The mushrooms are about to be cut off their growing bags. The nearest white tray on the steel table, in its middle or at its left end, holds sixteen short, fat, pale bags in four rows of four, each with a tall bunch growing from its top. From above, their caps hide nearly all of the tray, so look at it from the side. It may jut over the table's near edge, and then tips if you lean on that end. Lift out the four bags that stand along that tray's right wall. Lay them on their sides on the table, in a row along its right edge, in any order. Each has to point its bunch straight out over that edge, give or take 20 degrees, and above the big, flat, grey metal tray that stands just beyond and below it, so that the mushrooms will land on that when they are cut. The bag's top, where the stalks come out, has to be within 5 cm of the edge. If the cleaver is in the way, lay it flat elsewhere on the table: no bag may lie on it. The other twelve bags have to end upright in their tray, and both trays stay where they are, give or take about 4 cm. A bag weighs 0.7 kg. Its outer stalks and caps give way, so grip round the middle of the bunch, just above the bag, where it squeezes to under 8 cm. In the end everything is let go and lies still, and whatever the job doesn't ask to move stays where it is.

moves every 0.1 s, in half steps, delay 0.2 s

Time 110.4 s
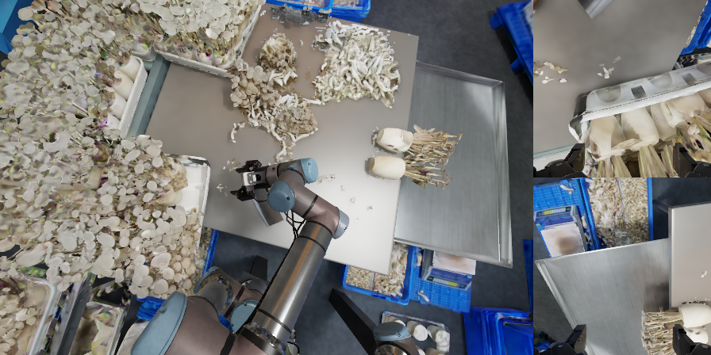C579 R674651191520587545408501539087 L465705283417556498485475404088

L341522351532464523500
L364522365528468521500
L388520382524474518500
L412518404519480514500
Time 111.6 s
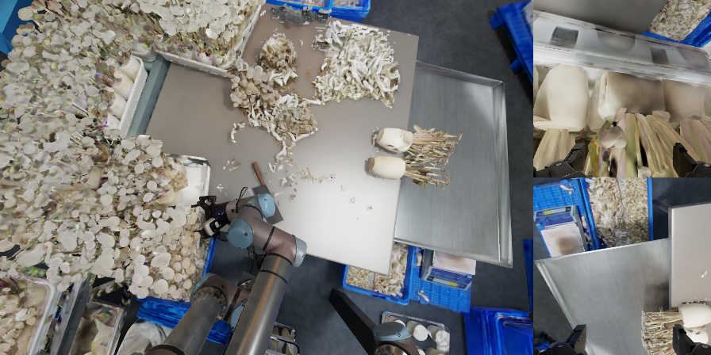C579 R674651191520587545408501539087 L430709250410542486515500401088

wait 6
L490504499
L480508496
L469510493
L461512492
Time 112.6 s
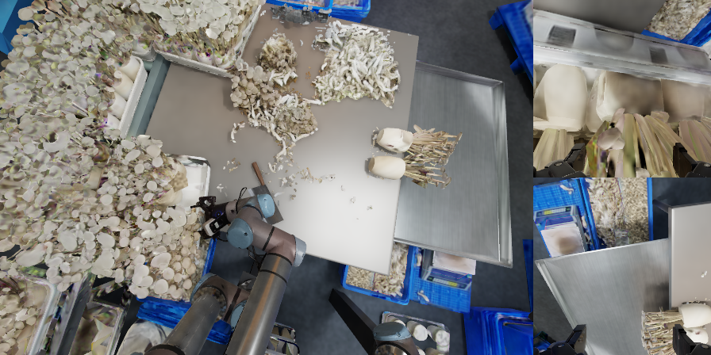C579 R674651191520587545408501539087 L429710250410542486516500401088

L457512490
L455512488
L459512490502502498500
L459510490
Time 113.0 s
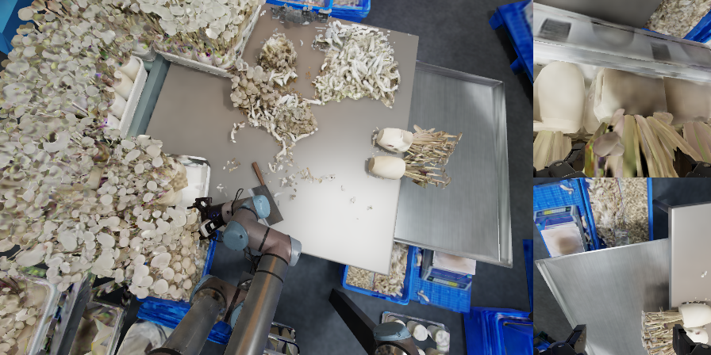C579 R674651191520587545408501539087 L425711249410542486516499401088

L459510492
L457510492
L455510492
L453510493
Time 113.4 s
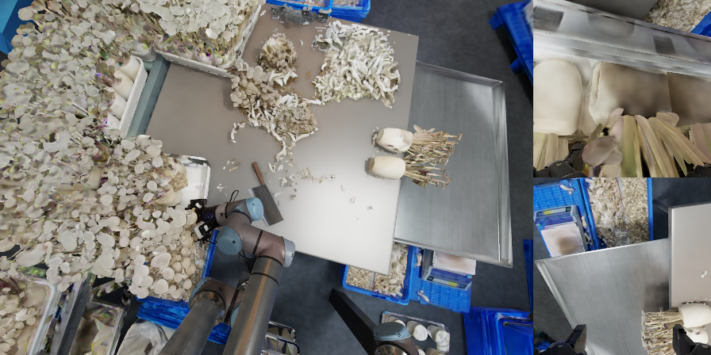C579 R674651191520587545408501539087 L420713248410542486515500401088

L451510493
L451510493
L453508493
L465506493
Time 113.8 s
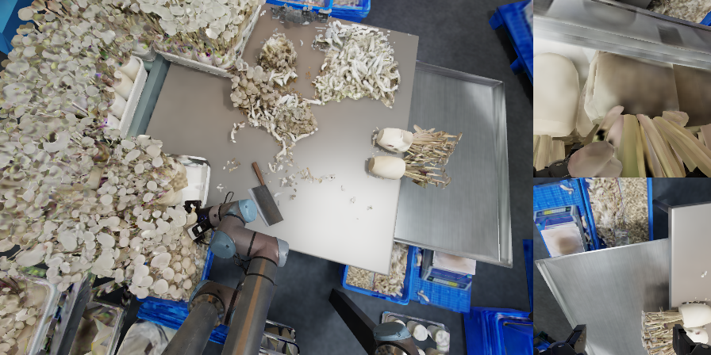C579 R674651191520587545408501539087 L414714247411543487515500401088

L478504496
L488502497500500500460
L494500499500500500460
L498500500500500500460
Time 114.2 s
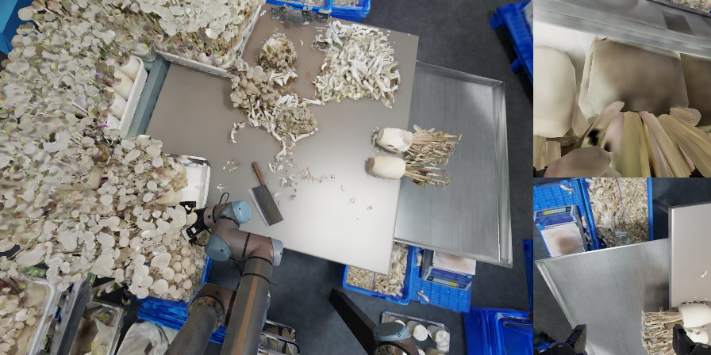C579 R674651191520587545408501539087 L410715246411543487515500401088

L498498500
L500498500500500500460
L500498500500500500460
L500454500500500500460
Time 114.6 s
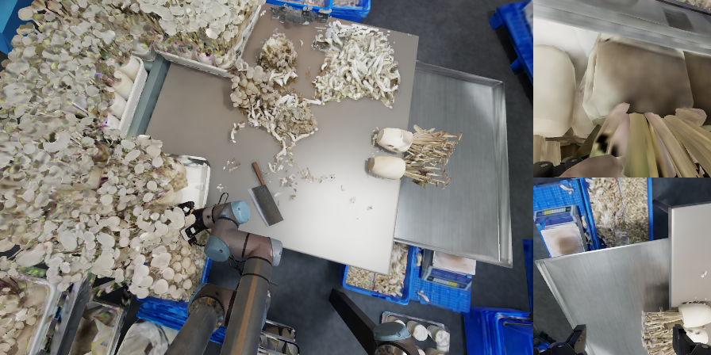C579 R674651191520587545408501539087 L409715246410543487515500401070

L500410500500500500460
L500368502
L500340502
L515354511500516500490
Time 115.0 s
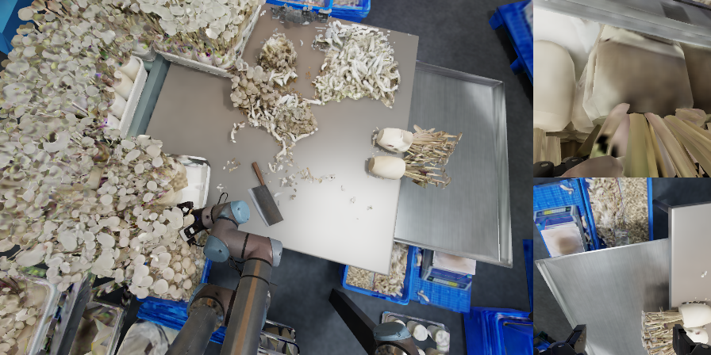C579 R674651191520587545408501539087 L409711246410542487515499401070

L528374519500532500490
L543396530500548500490
L552412537502560500490
L556420541502566500490
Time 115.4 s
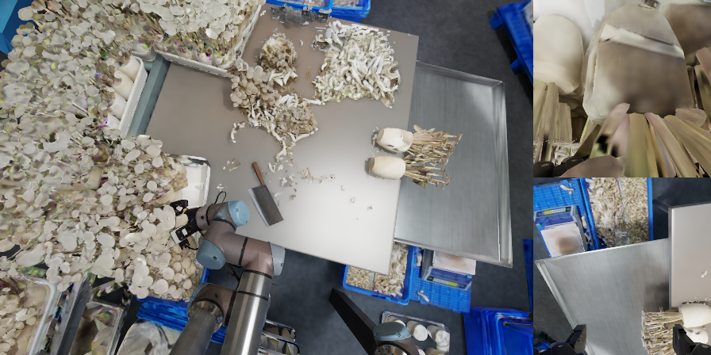C579 R674651191520587545408501539087 L411694247410543491509499400070

L558426543502568500490
L546444534502552502490
L532462523500536502490
L519478512500520502490
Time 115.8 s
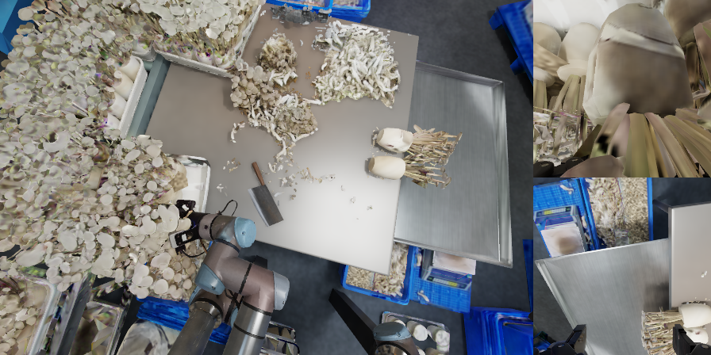C579 R674651191520587545408501539087 L417684252411543515483500401070

L511488507500510500490
L504492504
L502496502
hold
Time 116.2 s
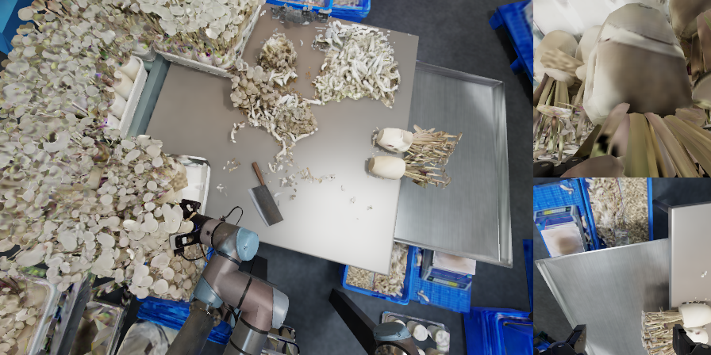C579 R674651191520587545408501539087 L420681254413542525472499404070

hold
L502498504
L509496511496502500490
L520492522492506501490
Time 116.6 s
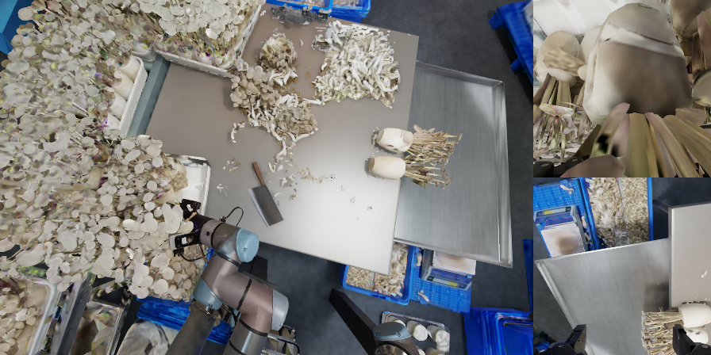C579 R674651191520587545408501539087 L420680254413543526471499404070

L538488538484512500490
L556484555476516498490
L575480571468522499490
L595478585462528500490
L616476599456534498490
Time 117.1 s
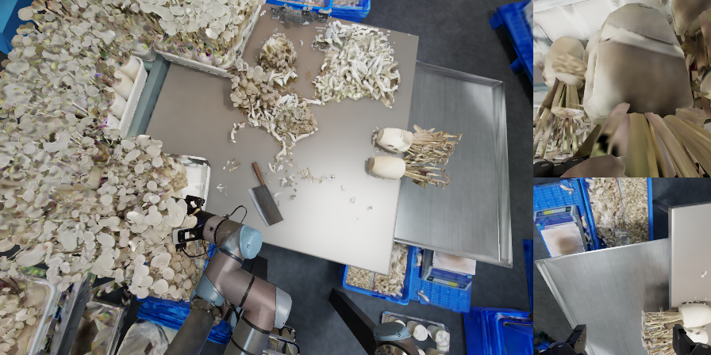C579 R674651191520587545408501539087 L424679258414544527467494406070

L636476611450540499490
L659478621444544499490
L681482627440550502490
L704486631436554502490
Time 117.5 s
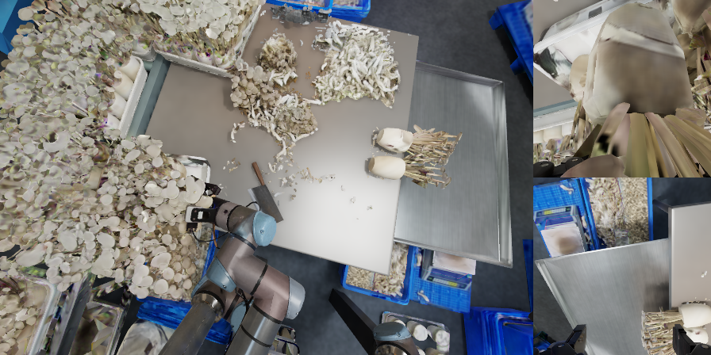C579 R674651191520587545408501539087 L437676269419550530455478414070

L724492633432560503490
L679498601448548503490
L695504599446552503490
L714512596444556503490
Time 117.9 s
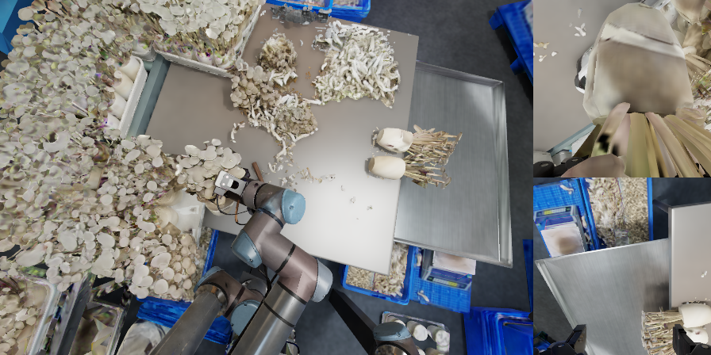C579 R674651191520587545408501539087 L460674285425557533438457434070

L751520600436564506490
L705518578450552505490
L726526574446558505490
L748536566442564506490
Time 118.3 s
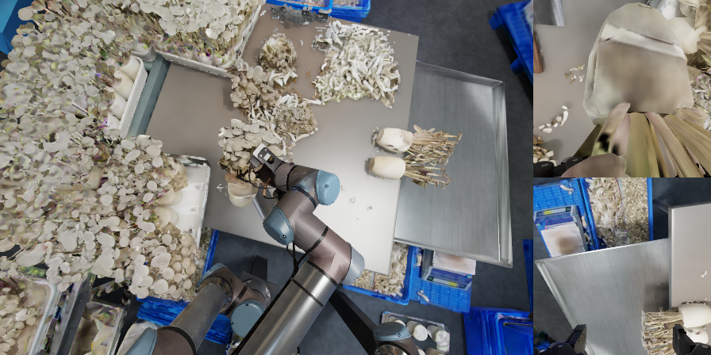C579 R674651191520587545408501539087 L485674297432564536426444462070

L700532551454552504490
L730542546450560507490
L755554537446566507490
L706546528458554506490
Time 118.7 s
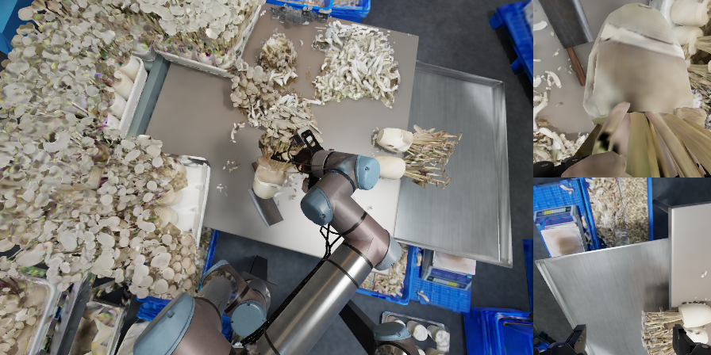C579 R674651191520587545408501539087 L512677305440571537422437494070

L735558519452562507490
L756570509451568509490
L707558504459556508490
L732570493457562508490
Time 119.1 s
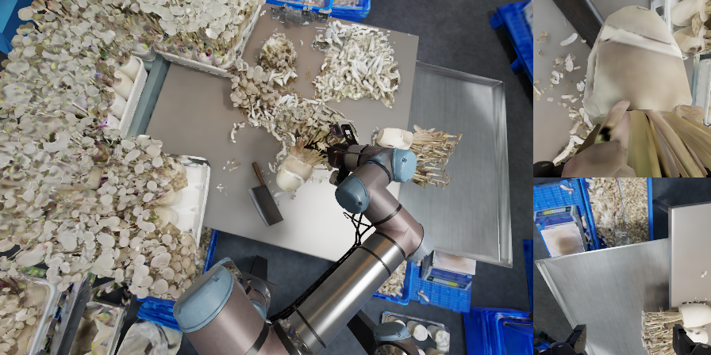C579 R674651191520587545408501539087 L540683309447577537427437526070

L749582480453568509490
L699568480462554506490
L720580468461562508490
L731588455459566508490
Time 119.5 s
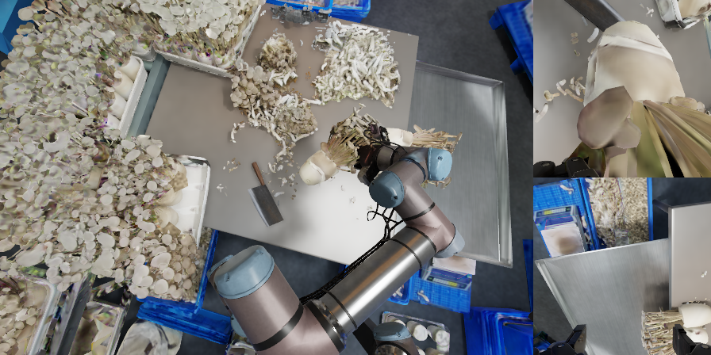C579 R674651191520587545408501539087 L568691309454582535440442555069

L683574460466554505490
L698584448465560507490
L703592436463562508490
L715602423461568508490
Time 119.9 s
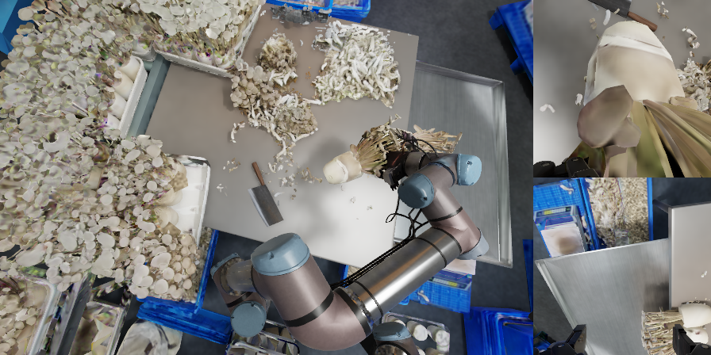C579 R674651191520587545408501539087 L594700304460586533459451577069

L720608412461570508490
L710608405462570506490
L692604405466566505490
L670598407470560505490
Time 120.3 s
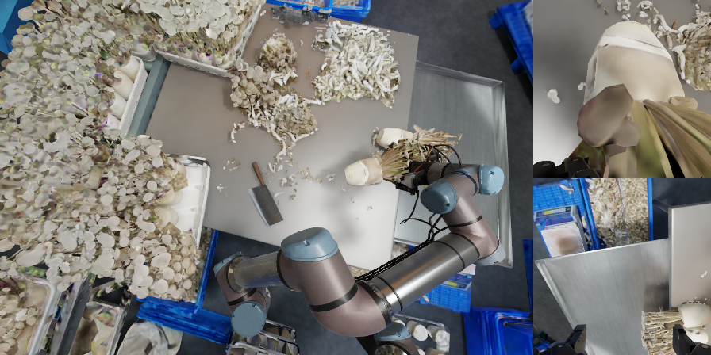C579 R674651191520587545408501539087 L619711296466589529483464592069

L644588416474552505490
L619576426478544504490
L592562439482534504490
L564546456486524503490
